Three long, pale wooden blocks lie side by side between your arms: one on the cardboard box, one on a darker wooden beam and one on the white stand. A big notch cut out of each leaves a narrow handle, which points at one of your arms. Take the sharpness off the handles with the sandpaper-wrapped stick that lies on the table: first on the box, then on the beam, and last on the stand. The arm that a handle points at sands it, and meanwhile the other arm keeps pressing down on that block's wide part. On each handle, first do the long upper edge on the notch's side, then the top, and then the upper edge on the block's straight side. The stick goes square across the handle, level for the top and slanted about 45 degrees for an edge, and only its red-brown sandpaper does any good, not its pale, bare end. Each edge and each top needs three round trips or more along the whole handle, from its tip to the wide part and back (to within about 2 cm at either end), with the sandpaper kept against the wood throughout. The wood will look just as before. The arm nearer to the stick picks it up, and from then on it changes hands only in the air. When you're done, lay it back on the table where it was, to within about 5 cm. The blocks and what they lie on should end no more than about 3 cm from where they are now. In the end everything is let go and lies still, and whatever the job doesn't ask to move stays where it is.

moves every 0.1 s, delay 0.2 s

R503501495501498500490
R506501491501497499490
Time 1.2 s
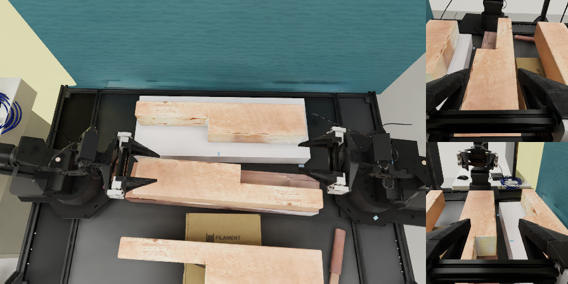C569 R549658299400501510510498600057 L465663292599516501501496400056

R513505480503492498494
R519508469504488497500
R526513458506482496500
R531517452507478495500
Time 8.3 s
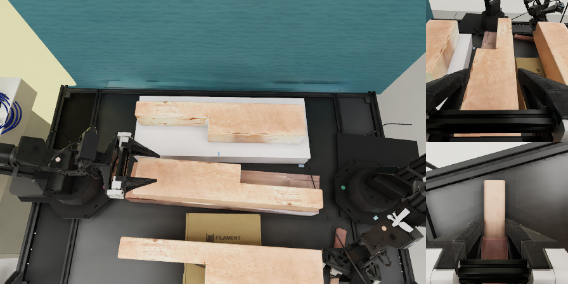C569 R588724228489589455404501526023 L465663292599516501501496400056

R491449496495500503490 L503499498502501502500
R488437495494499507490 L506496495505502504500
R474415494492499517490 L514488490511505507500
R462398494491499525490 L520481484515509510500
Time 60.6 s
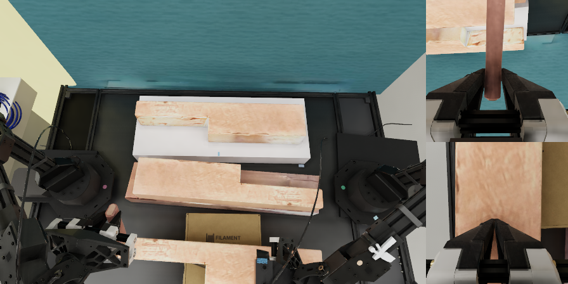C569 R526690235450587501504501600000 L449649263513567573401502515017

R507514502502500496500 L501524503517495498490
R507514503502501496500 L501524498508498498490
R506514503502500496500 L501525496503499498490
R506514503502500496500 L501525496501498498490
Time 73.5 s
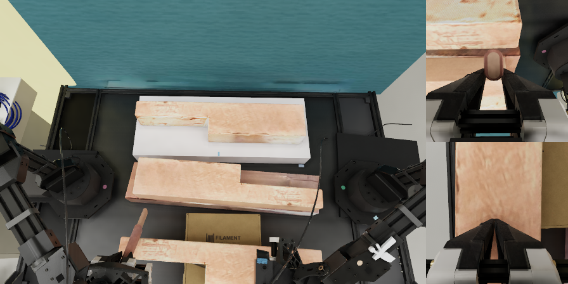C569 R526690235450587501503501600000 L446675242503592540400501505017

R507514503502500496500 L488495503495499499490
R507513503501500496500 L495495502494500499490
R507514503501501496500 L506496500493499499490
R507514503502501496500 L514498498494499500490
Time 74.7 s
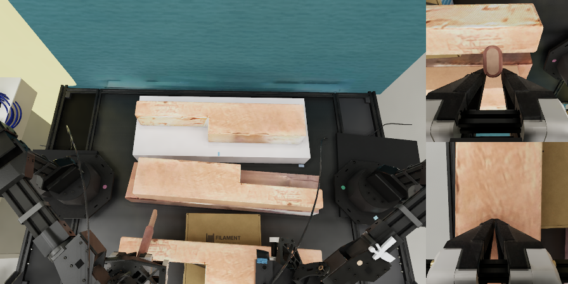C569 R526690235450587501503501600000 L462675241502596529400500505017

R506514503501501496500 L555494500497499498490
R507515503502501496500 L552493501497499498490
R507515503502501496500 L545492501497499498490
R507514503502500496500 L540491501497499498490
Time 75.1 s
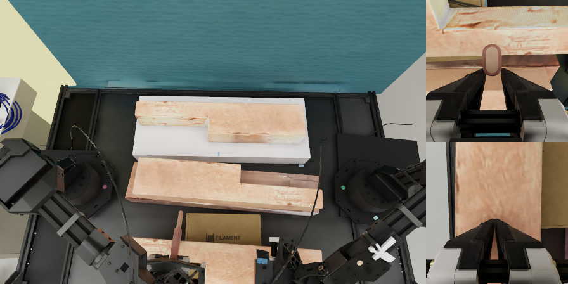C569 R526690235450587501503501600000 L480675240501596526400500505017

R506514503502501496500 L531491503496499499490
R507514503502501496500 L524490504495499499490
R507514503501501496500 L513489505493498498490
R507513503501500496500 L505489506492499498490
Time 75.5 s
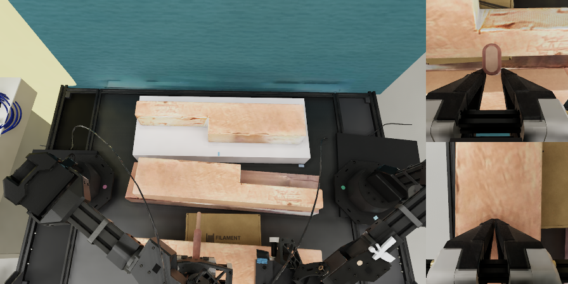C569 R526690235450587501503501600000 L491675239501597524400499505017

R507513502501500496500 L494491504493499498490
R507514503502501496500 L485492502494499498490
R507515503502501496500 L473492501495499498490
R507514503502501496500 L465491502496499498490
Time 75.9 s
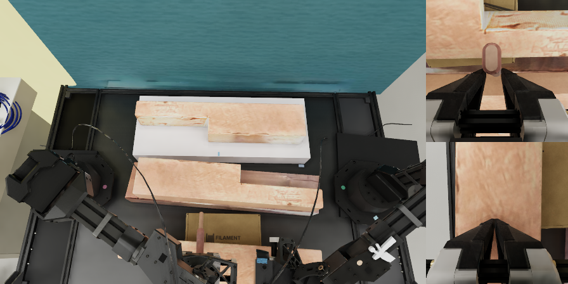C569 R526690235450587501503501600000 L490675241500598518400500504017

R507514502502501496500 L456490500496500498490
R507515502502500496500 L452490501496501497490
R506513503501500497500 L449491502496500497490
R507514503502501496500 L447492502496500498490
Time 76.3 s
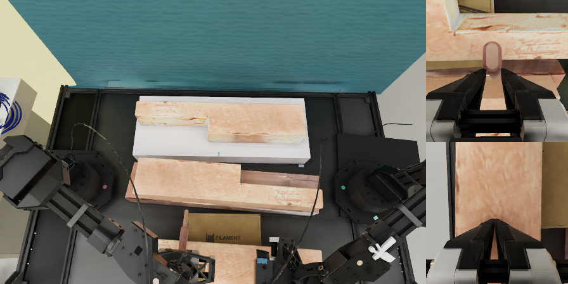C569 R526690235450587501503501600000 L476676241500599516400500504017

R507514503502501496500 L447493503496500499490
R507514503502501496500 L448494504496500498490
R506513503501500497500 L452495503496500498490
R507514503501501496500 L456495503496500499490
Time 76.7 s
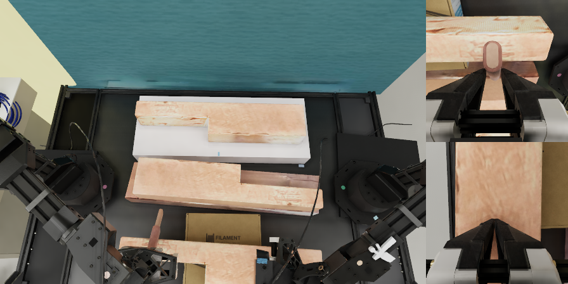C569 R526690235450587501503501600000 L457675242501599513400500504017

R507514503502501496500 L464496503497500499490
R506513503502501496500 L470496502497499499490
R506513502501501496500 L479497502497499499490
R507514503501501496500 L486496502496499499490
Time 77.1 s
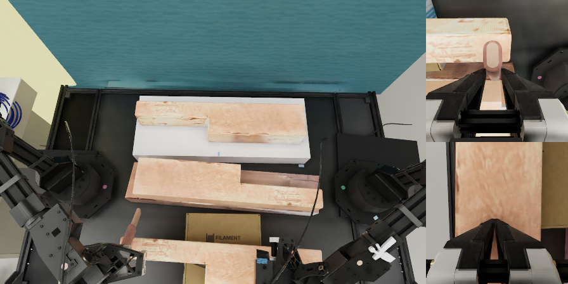C569 R526690235450587501503501600000 L443675242502599511400501504017

R506513503501501497500 L493498500496499499490
R507514503502501496500 L497500497496499500490
R507515503502501496500 L500500497497499500490
R506514503502500496500 L500499498
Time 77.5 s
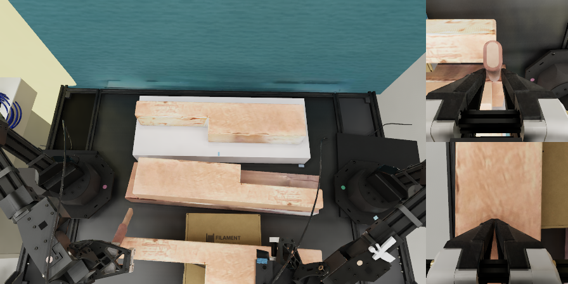C569 R526690235450587501503501600000 L440675243502600508400502504017

R506513502502500496500 L500499498
R507513503501501496500 L500498499
R506513502501501497500 L500498499
R507514503502501496500 L500498499
R507514503502500496500
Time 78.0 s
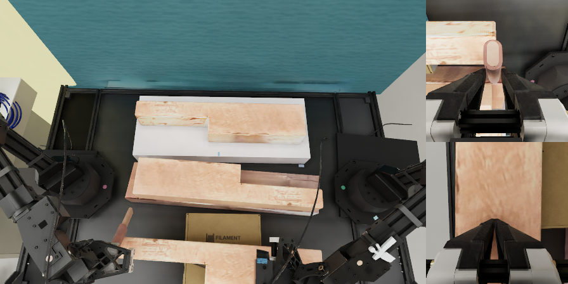C569 R526690235450587501503501600000 L439675242502600507400502504017

R507514502502500496500
R507514503502501496500
R506514503501501496500
R507514502502500496500
R507514503502500496500
R506514503502500496500
R507515503501501496500
R506514503502501496500
R507514503502501496500
R506514503502500496500 L505498500496500500490
R507514502502500496500 L507496500492500500490
R506514503502500496500 L515498499493501500490
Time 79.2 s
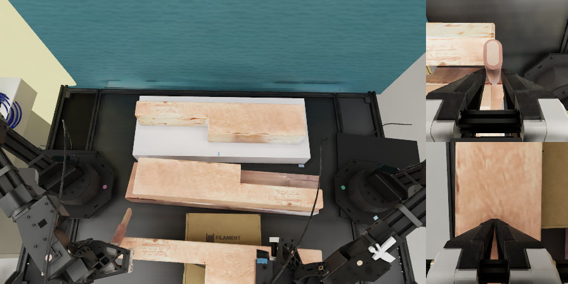C569 R526690235450587501504501600000 L439674242502600505400501503017

R507513503501501496500 L522502497496501500490
R506514503501501496500 L532502498
R506514503501501496500 L539499498
R507514502502500496500 L547498498499501500490
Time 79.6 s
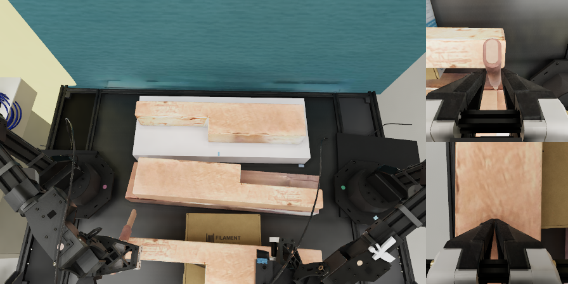C569 R526690235450587501504501600000 L446674241502600497400502503017

R507514502502501496500 L550498499498500500490
R507514503502501496500 L553498499
R506514503502500496500 L553499499499500501490
R506514503502500496500 L553498499
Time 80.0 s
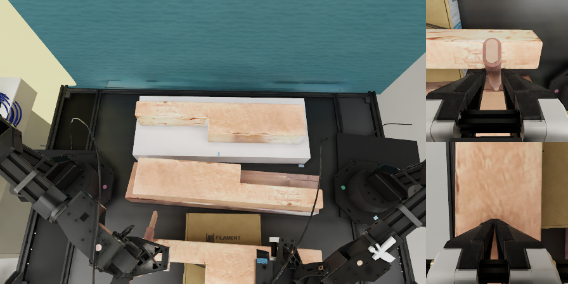C569 R526690235450587501504501600000 L463673241502600495400502503017

R507514502502500496500 L553497499498501500490
R507513503501501496500 L549497499
R507514503502500496500 L544497500
R506514503502501496500 L536496500498501500490
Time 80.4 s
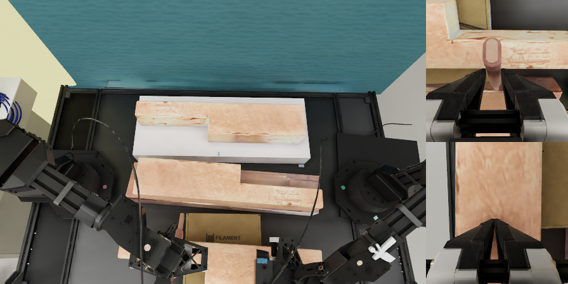C569 R526690235450587501504501600000 L482673240502600493400502503017

R506514503501501497500 L531496500
R506513503501500497500 L522496501497501501490
R506513503502500496500 L514495500496501500490
R506513503502501496500 L504496501496501500490
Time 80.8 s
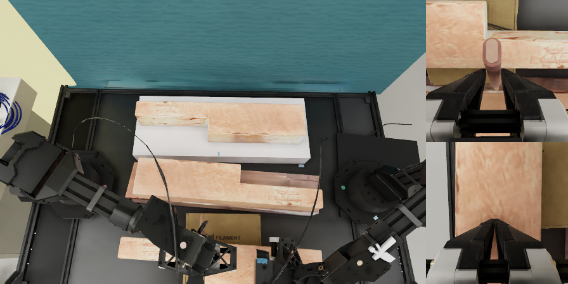C569 R526690235450587501504501600000 L493673240501600491400501503017

R507514503502501496500 L496496502496501500490
R507514503502501496500 L485497500496501500490
R506513502501500496500 L476499500497501500490
R507514503502500496500 L465499498
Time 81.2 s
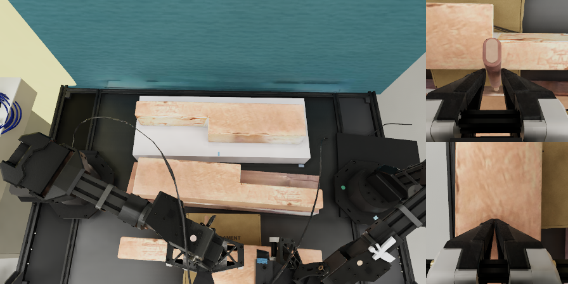C569 R526690235450587501504501600000 L494673241500599486400501502017

R506514503502501496500 L457498498498502499490
R507515503502501496500 L449496498498502499490
R507514502502500496500 L445496499498502500490
R506513503501500497500 L443498499
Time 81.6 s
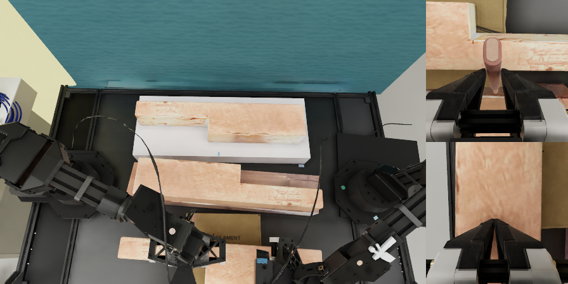C569 R526690235450587501503501600000 L482673242501599484400501502017

R507514502502500496500 L442500499498502500490
R506514503502501496500 L442500500
R507514503502501496500 L443501501498502500490
R507513502501500496500 L447501501
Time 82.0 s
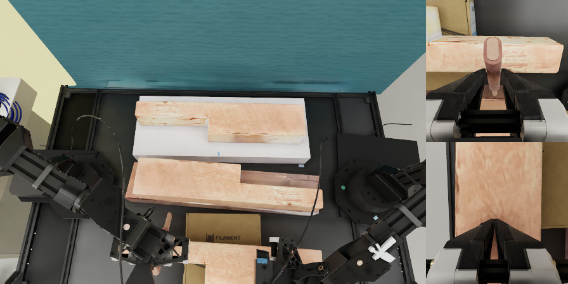C569 R526690235450587501503501600000 L463673242502598482400502502017

R506514503502500496500 L452502501498501501490
R507513502501501496500 L459503501
R507514503502501496500 L465504501
R507515503502501496500 L475504500499501501490
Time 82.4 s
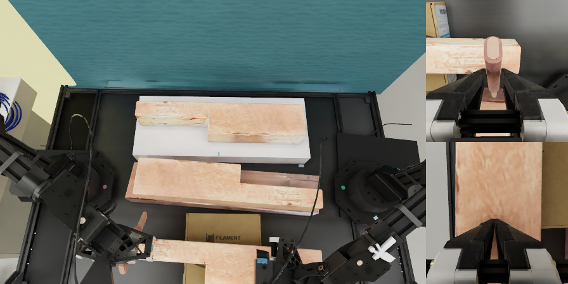C569 R526690235450587501503501600000 L447672242502598479400502502017

R507514502502500496500 L482503500
R507514503502501496500 L489504499499502501490
R506513503502501496500 L493507497499502502490
R506514503502500496500 L495506497
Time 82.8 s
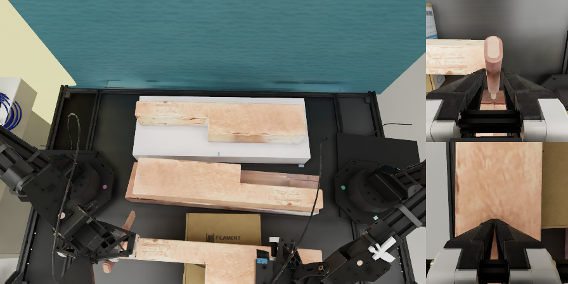C569 R526690235450587501503501600000 L441672243503597478400503502017

R507513502501500496500 L495506497
R507513503501501496500 L495505497
R507514503502501496500 L495505498
R506514503502501497500 L495505498
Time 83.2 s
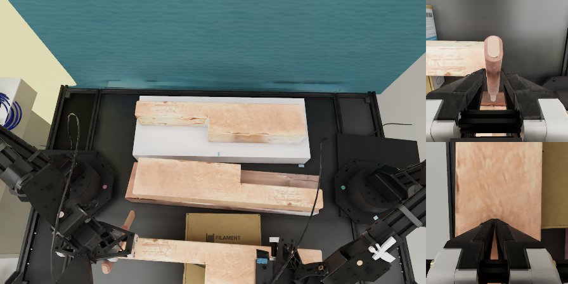C569 R526690235450587501503501600000 L441673242503597477400503501017

R506514503502500496500 L495505498
R507514502501500496500 L496505498
R507514503501501496500 L497504499
R507514503501501496500 L498503499
R507514503501501496500
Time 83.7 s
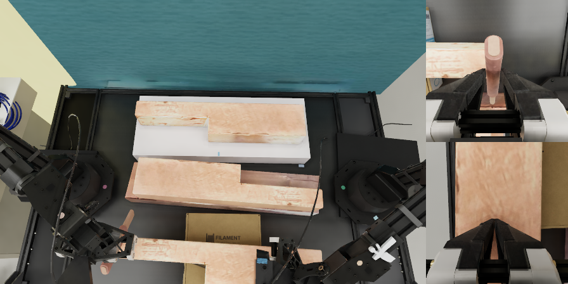C569 R526690235450586501504501600000 L440674242501597476400502502017

R507514503502500496500
R507514503502501496500
R507515503502501496500
R507508503502500496500 L500494502
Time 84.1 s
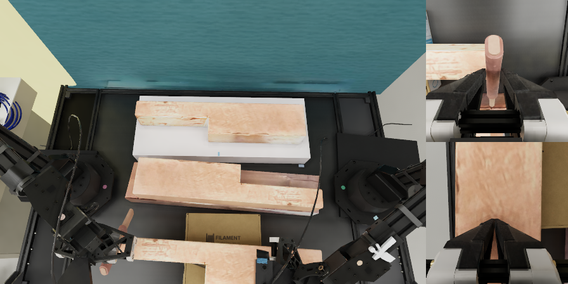C569 R526690235450587501504501600000 L439674242500597477400501503017

R507503503502500496500 L501489505
R507492505501500496500 L505477507500500497490
R506480505500499496500 L510466508499500493490
R505466515494496496540 L525459512503502483490
R505454522489494496540 L538455515507503474490
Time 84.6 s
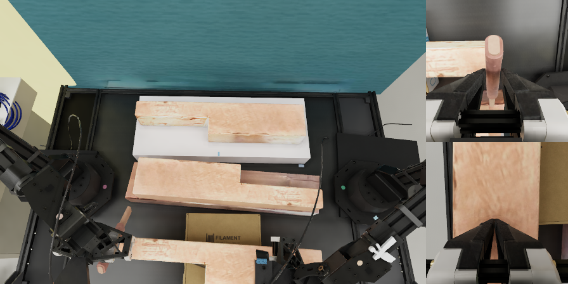C569 R528689236454589503503498600000 L438670243500598478400501505017

R505452535483492497537 L553460515513506466490
R507454540480489499517 L561464514517509461490
R509454546477488505505 L571472513525511459490
R511456549476488510500 L577476514530512459490
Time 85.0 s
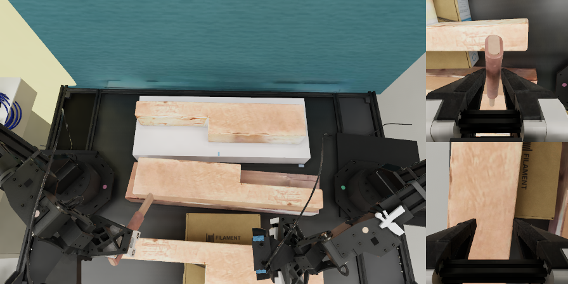C569 R529674247459590484490513599048 L453659248532594492407533516017

R511456549476490517500 L578486514536514463490
R510456547478492523500 L578492515539514467490
R509460542482496526500 L571502515540514475490
R508463538486499527500 L564507514539514480490
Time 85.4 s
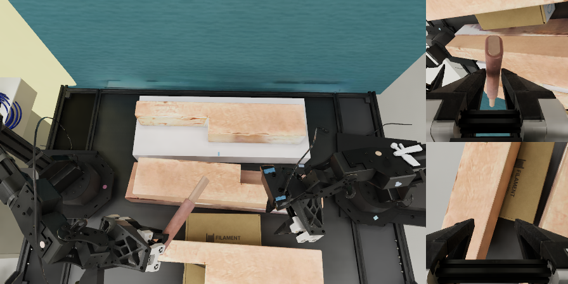C569 R531658266449574456470532590048 L479657253569571518432554550017

R506471528490501524500 L552508515532511486490
R505479521492501520500 L542506514526509490490
R503489511494501511500 L525500511515505493490
R502496503495501504500 L514496509507502495490
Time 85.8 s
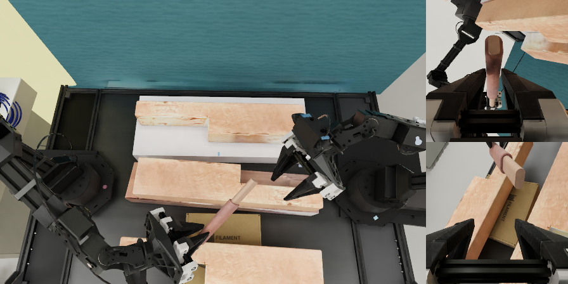C569 R533646279430550449458530586048 L497662256582549529451537579017

R501501498496500500500 L507492506502500496490
R501503496 L504492506501499497490
R501504496 L504492506
R501504496 L504492507
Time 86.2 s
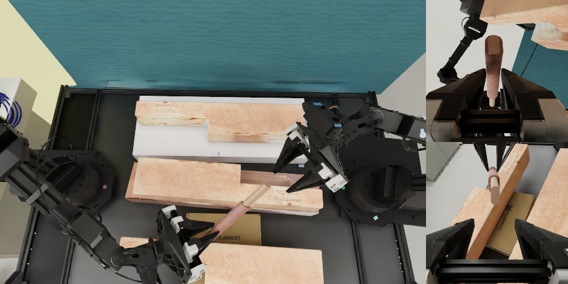C569 R533645281428546448458530586048 L500663256584545530454533582017

R501504496 L503493505
R500502497 L502493504
R500502498 L501494501
L501495500
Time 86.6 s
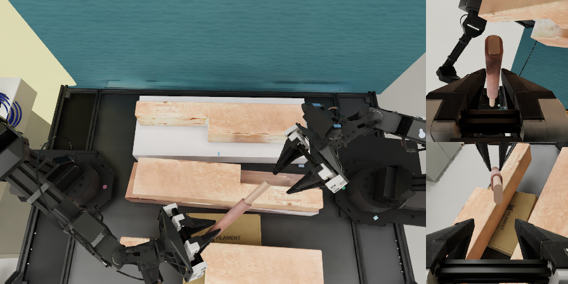C569 R534645280428545447458532585048 L500663258584544531453532582017

L500496500
L500496500
L500496500
L500497500
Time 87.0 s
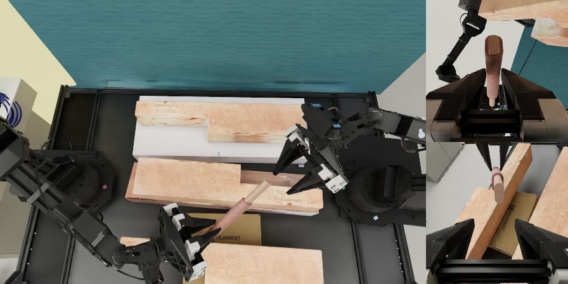C569 R534645280428545447458532585048 L501662258585544531453533582017

hold
hold
hold
hold
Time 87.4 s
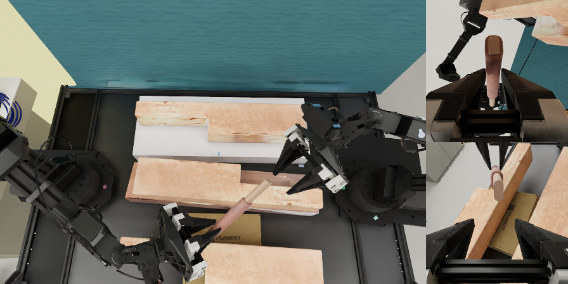C569 R533646280428545447458532585048 L501661258585543531453533582017

R497500500
R495500499500499500500
R488499496499498500500
R482497495499497500500
R478494493499497501500
R477492492
R481492492
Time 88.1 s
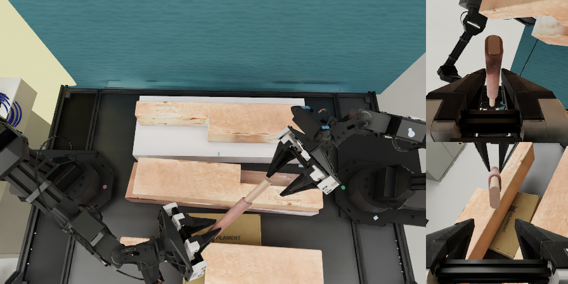C569 R529647279430545445457534583048 L501661258585543531453533582017

R484491493
R490492496
R494493498
R497493499
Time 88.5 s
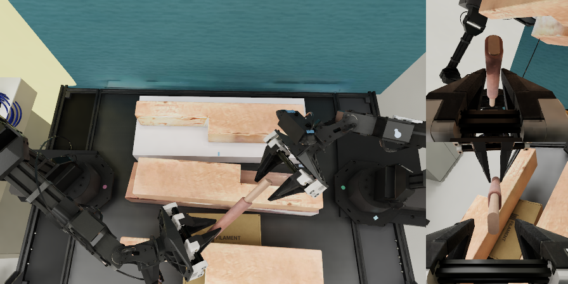C569 R523646276431545444455534583048 L501661258585543531453533582017

R498494500
R499494499
R498494500
R499495500
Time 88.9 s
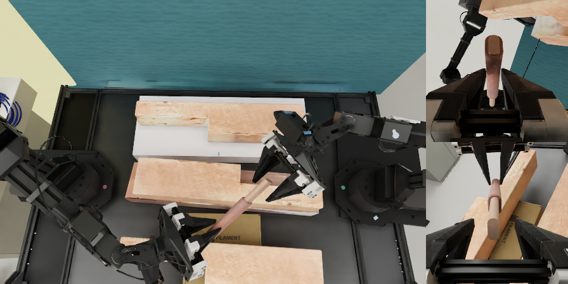C569 R523646276430545444455534583048 L501661258585543531453533582017

R499498500
R500499500
hold
hold
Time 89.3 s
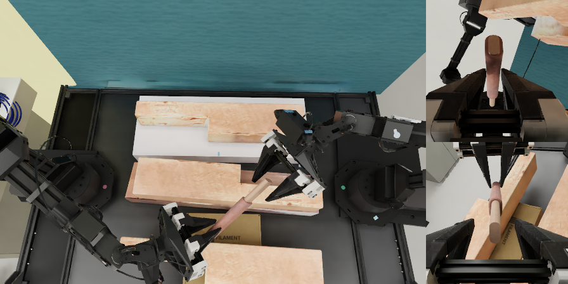C569 R522645276430544444455533583048 L501661258585543531453533582017

R500499500500500501460
R501499500500500501460
R500500500500500500467
R501500500500500500487
R501500500500500500491
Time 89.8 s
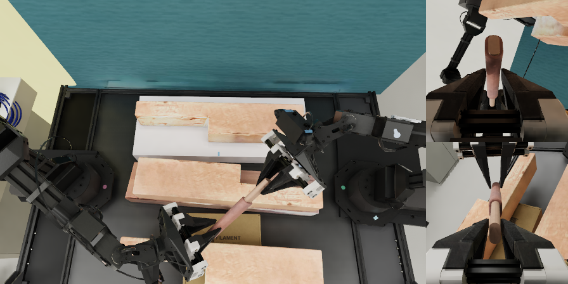C569 R522644276430544444455533583011 L501661258585543531453533582017

R501500500500500500491
R501500500500500500491
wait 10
L500501499500500500526
L500501500500500500526
L500502500500500500521
R499502500 L501502500
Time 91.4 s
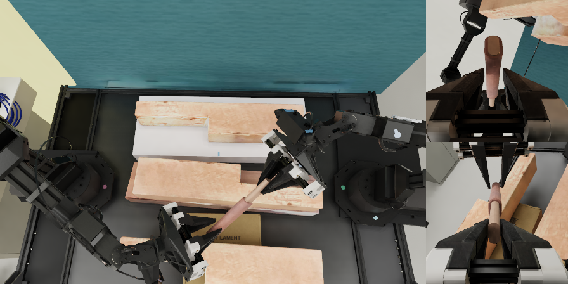C569 R522644276430544444455533583010 L501661258585543531453533582038

L502504500
R499502500 L504505501
R500500500501499500491 L510515501
R500498500502498501491 L516524502
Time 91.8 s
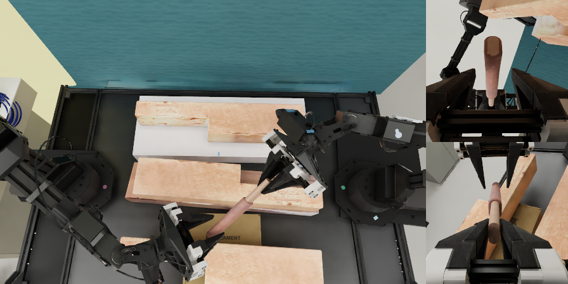C569 R523644276430544444455533583010 L501661258585543530454534582042

R503486498511492503491 L517528506496497502500
R505475496520486505491 L514530509491494502500
R509465493530479507491 L506524512483489503500
R512459492538474507491 L498520516477485503500
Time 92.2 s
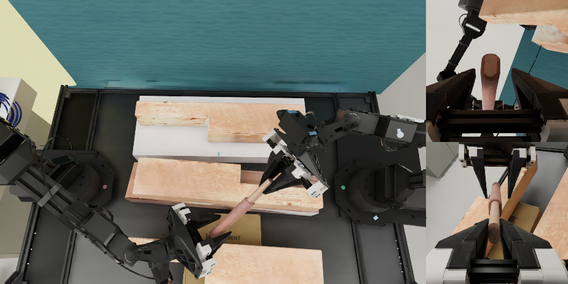C569 R524641276433548444448524582010 L506668259584544531451539578042

R516460489544470504491 L490516520470479503500
R518463487548469501491 L486513524465475503500
R520477485549470495490 L482510528460471503500
R520490487548473490491 L480511531457467503500
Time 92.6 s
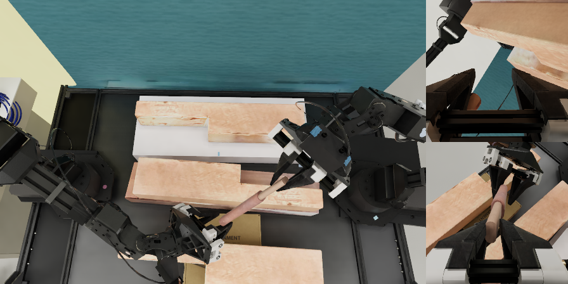C569 R529628273448572454422482560011 L504673264576557531436560548042

R518506491546478483491 L479512531456464503460
R517516495544483479491 L478513528455462503460
R516525496540489476491 L478513527455460503472
R515530498537493475491 L479513527456458503492
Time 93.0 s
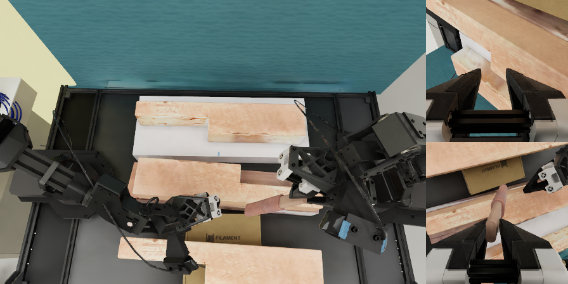C569 R536628268474596490405476519011 L498675275562574527428567481009

R511530499530496479491 L480512525458459503500
R509528500524498483491 L481512523460460502500
R505521502514500491491 L483511520465463502500
R502515503508501496491 L485510517468466502500
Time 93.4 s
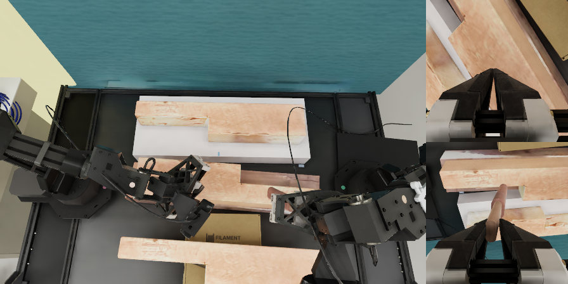C569 R541639266499597525400498506011 L491678285549586514455539420000

R500509503504501499491 L488509513474473502500
R500505502 L490508511479477501500
R501501502 L494507506487486501500
R502499502 L496506502492492501500
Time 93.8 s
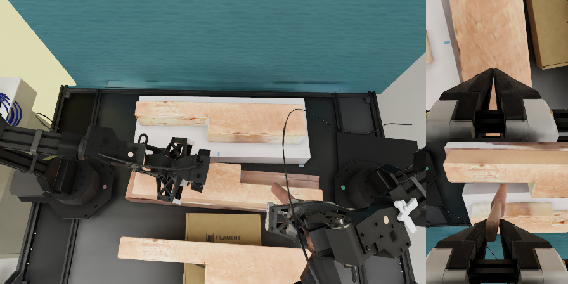C569 R541644266503595530400502506011 L486680291545589503489509401000

R502498502 L498504500496497501500
R501498502 L499505499
R502498501 L500504500
R502498501 L500504499
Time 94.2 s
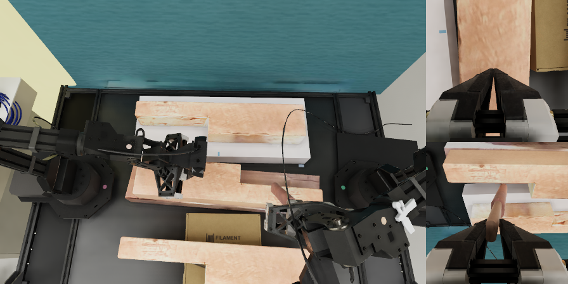C569 R541644266503595531400502506011 L486680292545589501496503400000

R501498501 L499505500
R501498502 L499504500
R501498501 L500504500
R501498501 L501502500
